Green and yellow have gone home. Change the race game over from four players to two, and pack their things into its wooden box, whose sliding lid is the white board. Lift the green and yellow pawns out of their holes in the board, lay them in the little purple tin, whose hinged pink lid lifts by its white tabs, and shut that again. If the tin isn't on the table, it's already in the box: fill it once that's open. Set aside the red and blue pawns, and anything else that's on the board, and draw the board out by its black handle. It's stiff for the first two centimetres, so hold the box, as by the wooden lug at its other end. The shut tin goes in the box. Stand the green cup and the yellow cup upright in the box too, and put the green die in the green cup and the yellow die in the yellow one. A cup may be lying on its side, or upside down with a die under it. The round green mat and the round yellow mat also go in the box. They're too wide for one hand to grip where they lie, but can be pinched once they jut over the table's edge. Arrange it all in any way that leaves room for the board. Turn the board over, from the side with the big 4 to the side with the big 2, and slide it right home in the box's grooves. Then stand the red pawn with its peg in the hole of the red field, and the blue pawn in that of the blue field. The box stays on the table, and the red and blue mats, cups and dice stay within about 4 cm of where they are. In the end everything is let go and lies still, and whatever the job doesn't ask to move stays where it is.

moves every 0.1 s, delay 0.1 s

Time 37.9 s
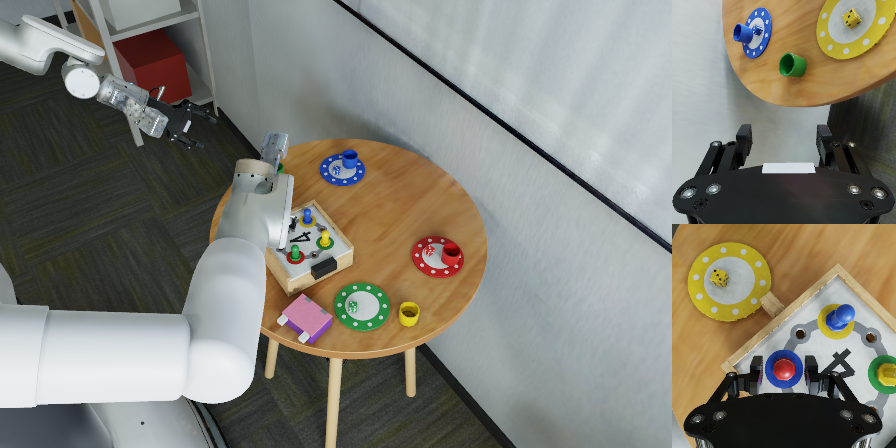C548 R478708434508587549401500517034e470629324 L436693488574564521547428551052e318609474

R499506501
R498507501
R498509501
R498508500
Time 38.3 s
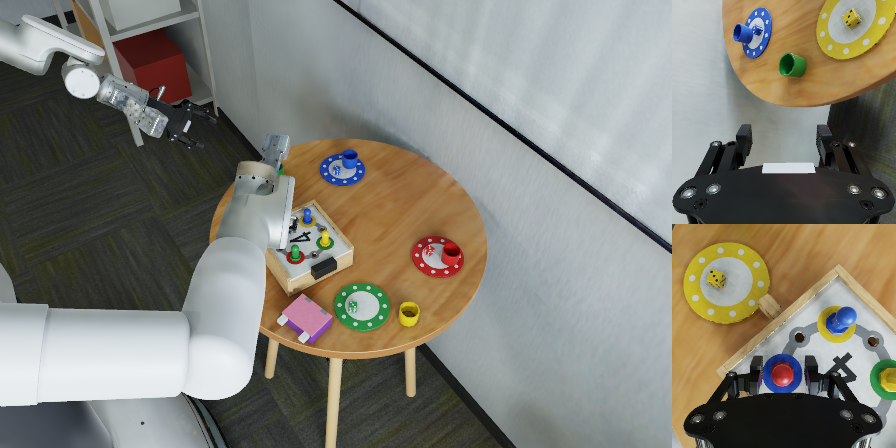C548 R478710435508587549401500517034e469629325 L436693488574564521547428551052e318609474

R498507499
R498506500
R498506500
R498507500
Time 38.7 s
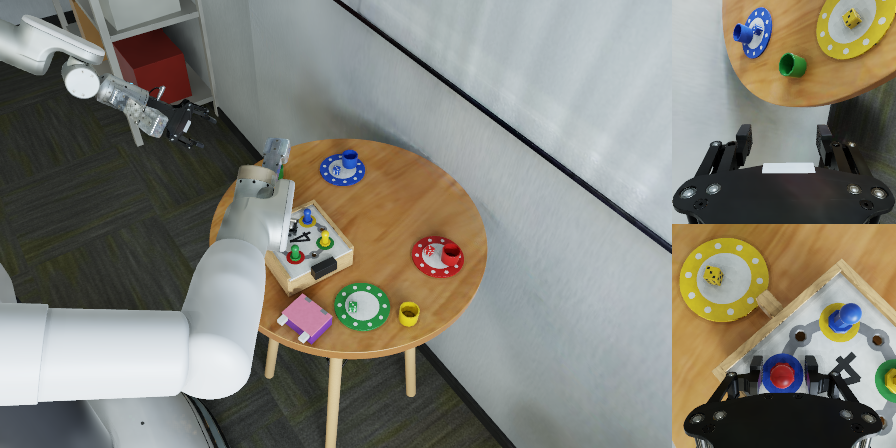C548 R478712435508587549401500517034e469630326 L436693488574564521547428551052e318609474

R498507499
R500500500
R500500500500500500500
hold
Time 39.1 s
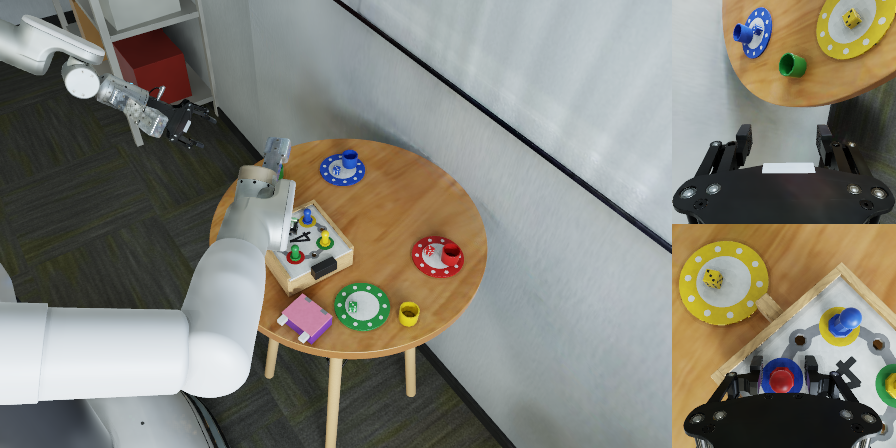C548 R478712436508586550401500517034e469630326 L436693488574564521547428551052e318609474

hold
R499501499
R499501499
R498498497
R496494495499499500500
R497495497499499501493
R500497501500500500493
